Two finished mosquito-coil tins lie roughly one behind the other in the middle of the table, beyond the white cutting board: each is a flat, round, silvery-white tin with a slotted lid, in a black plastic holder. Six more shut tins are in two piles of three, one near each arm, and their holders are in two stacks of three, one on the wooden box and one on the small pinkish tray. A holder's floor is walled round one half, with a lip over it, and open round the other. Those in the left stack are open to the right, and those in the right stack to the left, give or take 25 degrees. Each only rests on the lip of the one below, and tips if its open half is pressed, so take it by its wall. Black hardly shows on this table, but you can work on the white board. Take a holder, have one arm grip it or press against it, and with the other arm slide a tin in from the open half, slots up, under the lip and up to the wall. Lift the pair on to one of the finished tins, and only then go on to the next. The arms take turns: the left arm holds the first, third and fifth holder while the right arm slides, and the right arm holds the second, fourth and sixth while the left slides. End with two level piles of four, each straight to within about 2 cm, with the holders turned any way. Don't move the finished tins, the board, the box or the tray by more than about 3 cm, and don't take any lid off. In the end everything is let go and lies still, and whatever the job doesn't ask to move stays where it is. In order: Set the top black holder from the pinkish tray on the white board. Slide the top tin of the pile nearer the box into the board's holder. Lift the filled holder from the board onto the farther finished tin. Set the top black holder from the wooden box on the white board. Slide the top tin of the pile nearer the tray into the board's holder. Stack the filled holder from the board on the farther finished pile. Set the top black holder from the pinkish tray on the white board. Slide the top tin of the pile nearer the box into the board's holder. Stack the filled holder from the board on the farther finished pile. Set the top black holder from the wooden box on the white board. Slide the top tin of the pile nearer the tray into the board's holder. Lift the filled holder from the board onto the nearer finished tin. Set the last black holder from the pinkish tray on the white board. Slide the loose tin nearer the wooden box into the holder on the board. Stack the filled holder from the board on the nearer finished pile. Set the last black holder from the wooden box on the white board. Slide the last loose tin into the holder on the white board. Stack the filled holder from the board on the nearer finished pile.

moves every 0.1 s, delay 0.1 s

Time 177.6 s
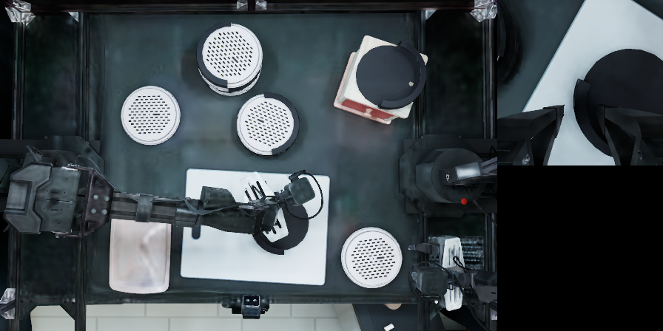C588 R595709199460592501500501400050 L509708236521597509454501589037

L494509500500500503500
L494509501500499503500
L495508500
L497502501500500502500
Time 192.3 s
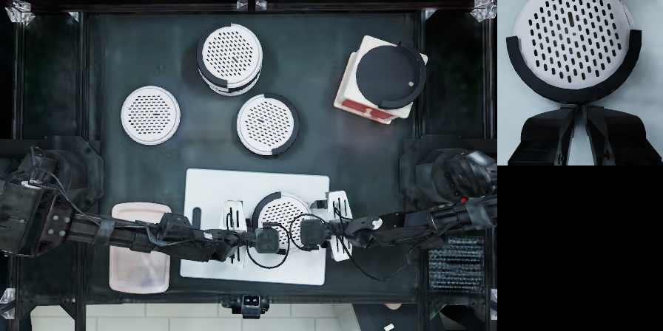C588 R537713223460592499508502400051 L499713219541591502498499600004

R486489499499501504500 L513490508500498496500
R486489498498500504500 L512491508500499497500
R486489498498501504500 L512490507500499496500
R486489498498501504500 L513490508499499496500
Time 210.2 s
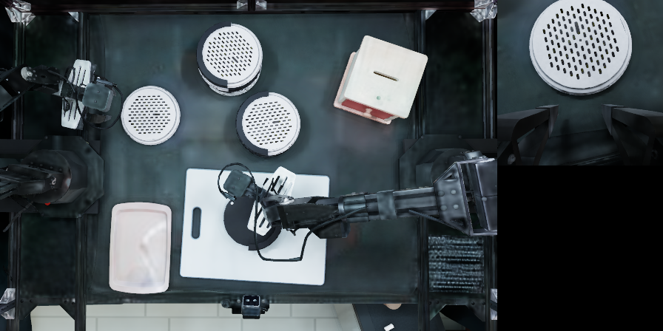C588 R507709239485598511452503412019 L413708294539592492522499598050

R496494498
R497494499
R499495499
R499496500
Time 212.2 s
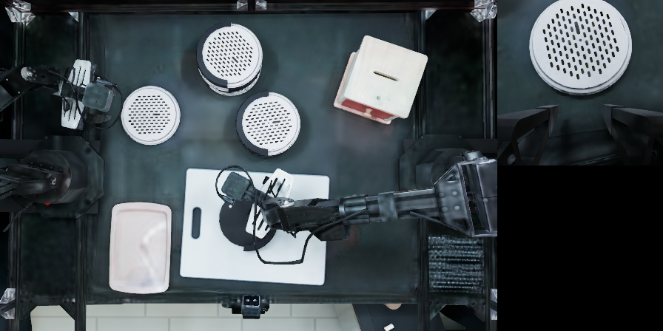C588 R505709238481598511453501412039 L413708294539592492522499598050

R502494502
R495484507501499502500
R487473512502498504500
R474472521503497508500
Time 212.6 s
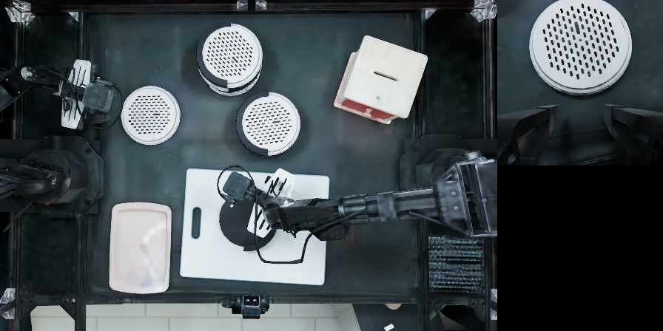C588 R506708239483598512454503411039 L413708294539592492522499598050

R468478528503497509500
R471484527502498508500
R470489528502498508469
R468494529503497507469
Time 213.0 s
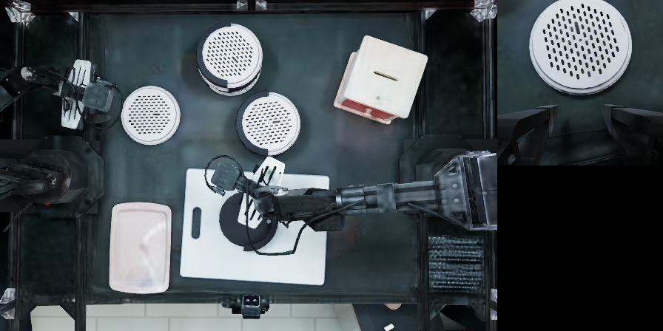C588 R498703246476596514457502410033 L413708294539592492522499598050

R465495533503497508482
R475495525502499506500
R475495525502499506500
R470494526502497507500
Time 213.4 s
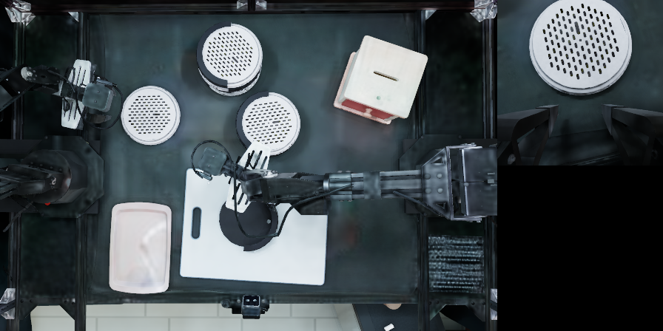C588 R490703254470594516459502409006 L413708294539592492522499598050

R465495531502496508500
R475494526501499506500
R475494526502499506500
R471494527502498507500
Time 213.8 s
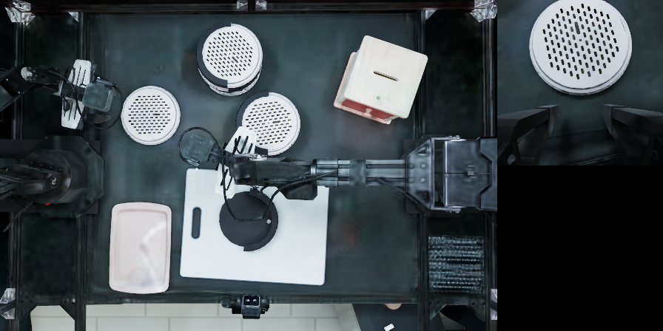C588 R481703262464592517463502407006 L413708294539592492522499598050

R466493532502497508500
R475493526501499506500
R475493527502499507500
R471495528502498508500
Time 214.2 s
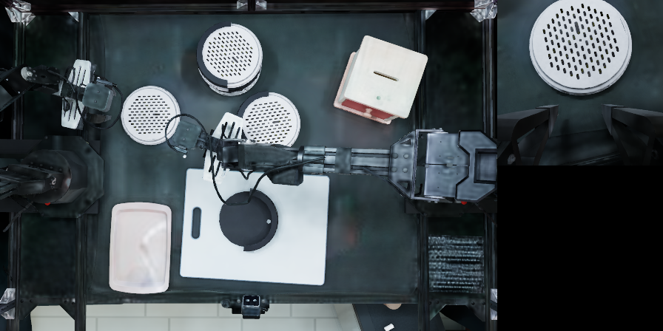C588 R473703270458589517466503406006 L413708294539592492522499598050

R467494531502497508500
R476493526501499507500
R481497522501500506500
R482501519501499506500
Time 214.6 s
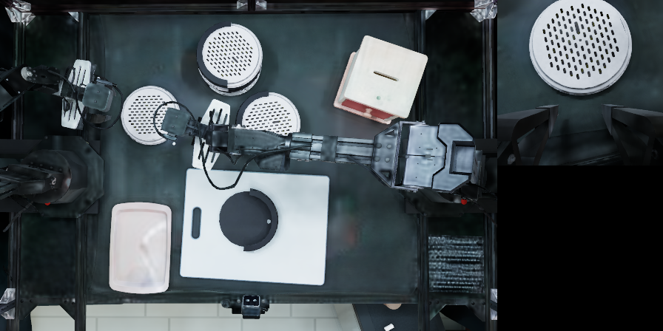C588 R465705277453586518469502405006 L413708294539592492522499598050

R482501517501499505500
R484499517501499505500
R486498517501500505500
R488495514501500505500
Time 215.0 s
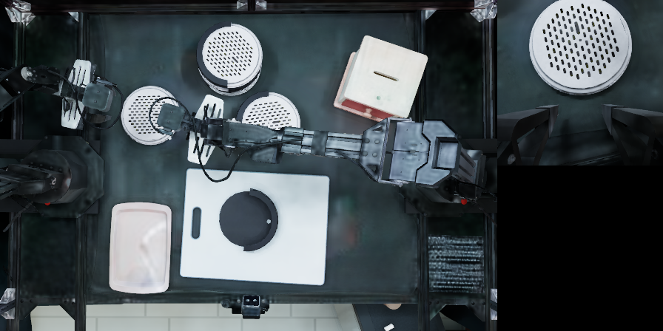C588 R461708281450585517471502404006 L413708294539592492522499598050

R490495512501500504500
R490495511500500504500
R490495511500500504500
R490495512500501504500
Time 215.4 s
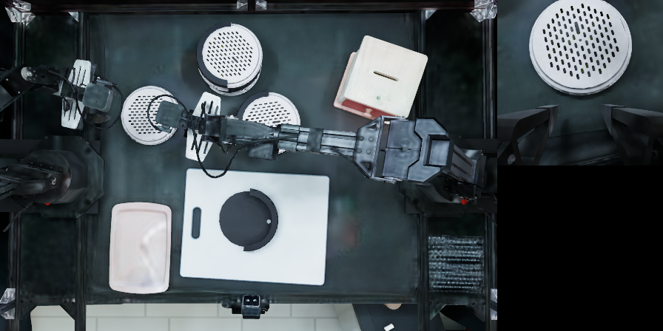C588 R459710282449584517472502404006 L413708294539592492522499598050

R492495511501501504500
R493492510501500503500
R494490508501500503500
R495490508
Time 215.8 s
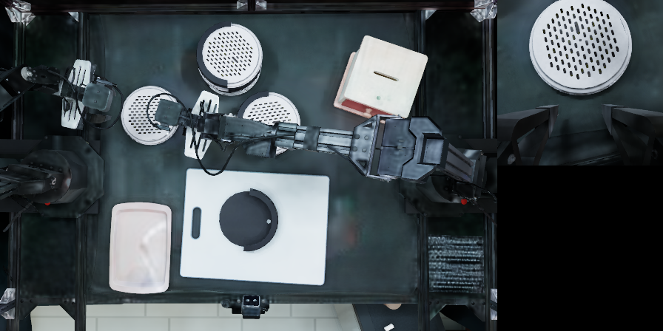C588 R458712283448584517472502404006 L413708294539592492522499598050

R496490508500501503500
R495489507500501503500
R495489508501501503500
R497491506
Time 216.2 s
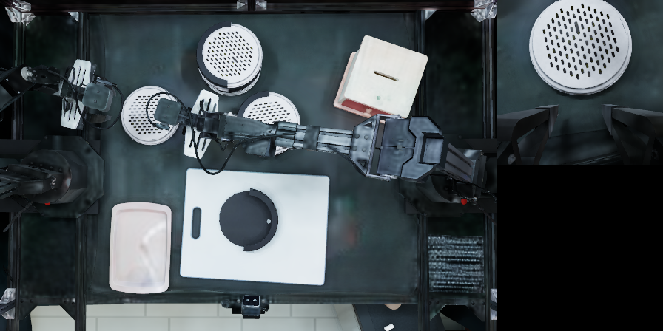C588 R457711284447583517472502404006 L413708294539592492522499598050

R498493503
R499495502
R499495501
R499495501
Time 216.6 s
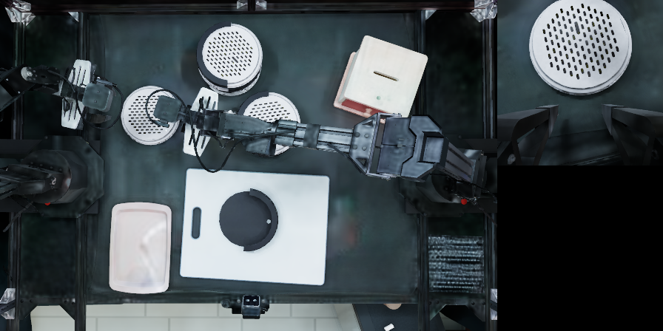C588 R457710285446583518471502404006 L413708294539592492522499598050

R499495501
R499495500
R498495500
R499496500
R499496499
R500497499
R500499500
hold
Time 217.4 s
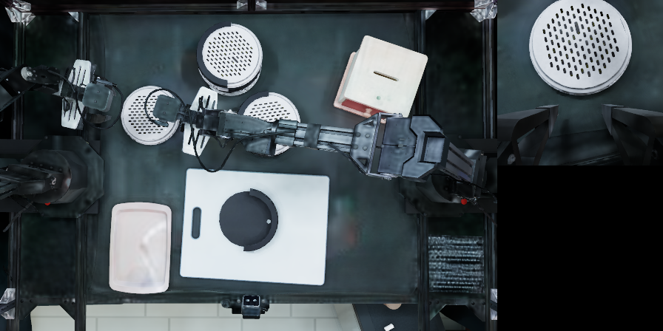C588 R457709285446582518471502404006 L413708294539592492522499598050

R501502500
hold
R500513499 L500510500
R501527499 L501520500
R502531499 L500521499
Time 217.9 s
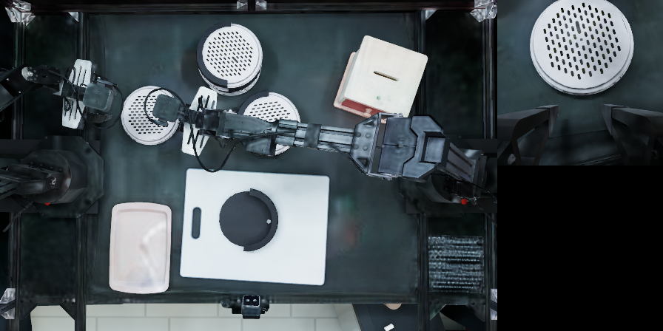C588 R456709285444581518471502404006 L413710295539592493522498597050

R505535500499500497500 L500516497
R506530498499500496500 L500509497
R507525499499500496500 L500504497
R507522499499500496500 L501503496
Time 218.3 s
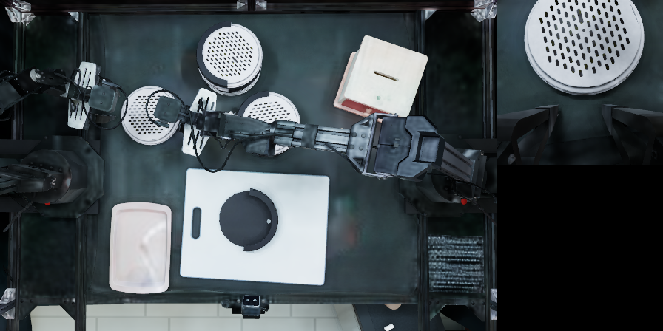C588 R455712285443580518471501404006 L413714295539592493522498598050

R507522499499500496500 L502502496
R507521499500499496500 L507502496
R507522499499500495500 L511502494
R504515500500500497500 L515502493
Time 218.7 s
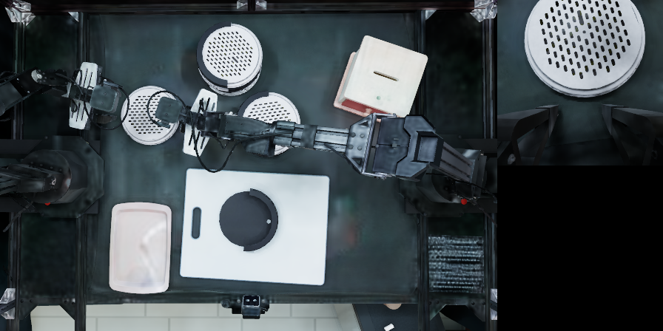C588 R455714285444581518471501404006 L414715295539592493522498598050

R501509500 L516501493
R500507500 L514501495
R501507500 L509501497
R499505501 L509500496
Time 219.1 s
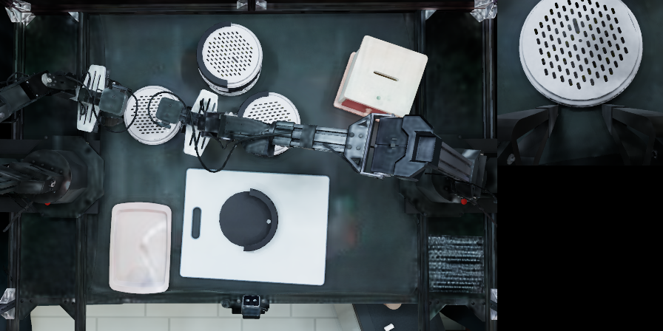C588 R456715285444581518471501404006 L418715294538592493522498598050

R498503500 L510499496
R496499500 L511499495
R495498500 L512498496
R493496500 L512498496
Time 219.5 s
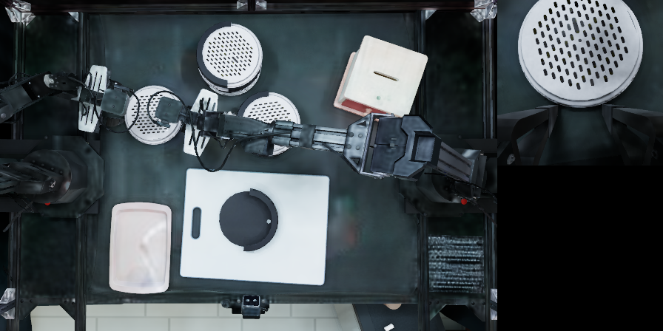C588 R456715286446582518471502404006 L419715293538592493521498598050

R493494501 L512497495
R492495499 L512497496
R492495500 L511497497
R492495501 L511497496499501498500
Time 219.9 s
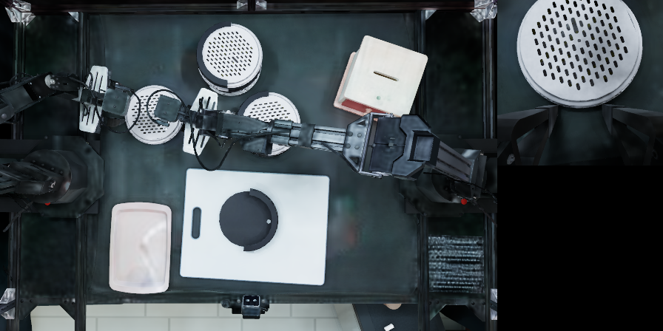C588 R456715286448583518470502405006 L419715293537593493521499598050

R491494500 L511497496499501498500
R492495500 L511497496499502498500
R492495500 L511497496499501498500
R492495500 L511497496499501498500
R491494500 L512497496499502498500
R494487497 L515492493499501498500
R496479495 L518487490
R503462487500498502500 L526473483499502497500
R509447479500497503500 L534462476500503497500
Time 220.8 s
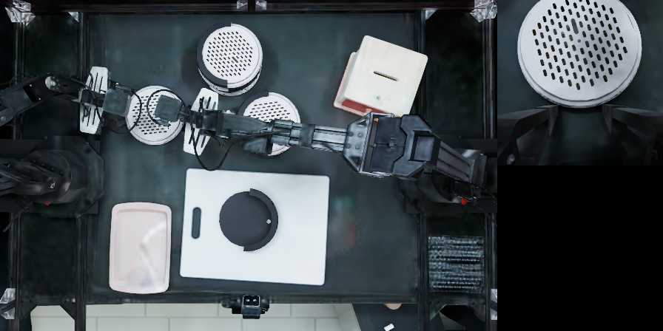C588 R458715286450585518470502405006 L420713292537593494518500598050

R512443473501497505500 L536464471500503497500
R513448470501497506500 L537470469501504497500
R510455475501498506500 L534477473501504497500
R511463475501498506500 L534483472501503497500
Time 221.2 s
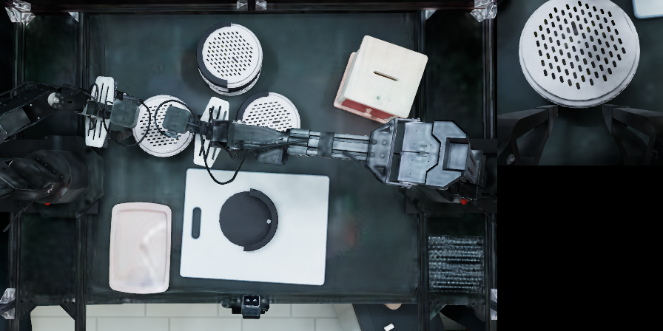C588 R466707277452587516472502404006 L428704283537593493516501599050

R513469473501498507500 L537486470501502497500
R508472478501498507500 L532489475502503496500
R508476478501498507500 L533490475502503496500
R510477476501498506500 L536490473502501495500
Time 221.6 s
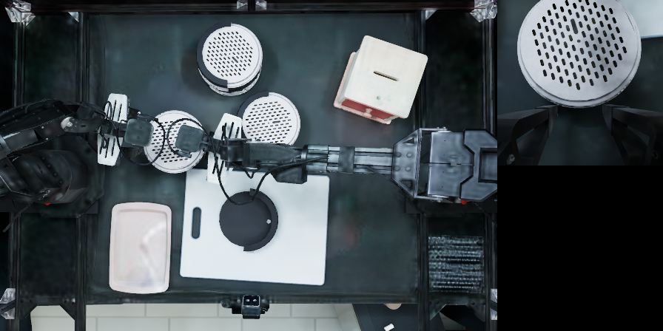C588 R473704268453587514474502403006 L435702273536593492516502599050

R508479479501498506500 L533490476502502495500
R508481477501498506500 L534489474502503495500
R510481476501498506500 L536489472502501495500
R508483478501498505500 L534489475502501495500
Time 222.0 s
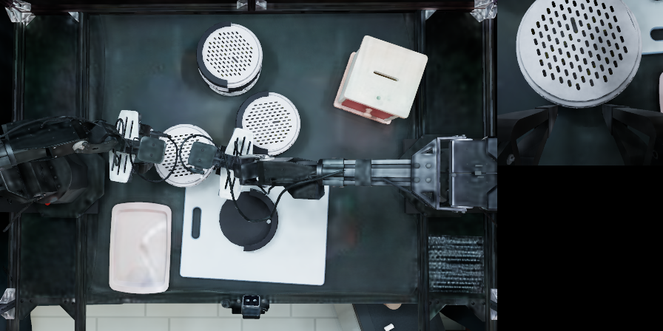C588 R480703259452587514475502403006 L442702264535593493514502599050

R508483476501498505500 L535488473502502494500
R510484475501498505500 L537488470502501494500
R508485477500498505500 L535487474502502494500
R508486474500497504500 L536486471502502493500
